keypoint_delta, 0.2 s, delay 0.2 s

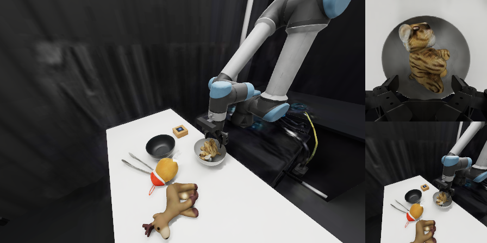R 138 414 409, 0 100 0, -58 0 82, 85. Camera 524, -3 56 83, 100 6 0

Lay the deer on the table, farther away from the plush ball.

R495498497502501497496500503
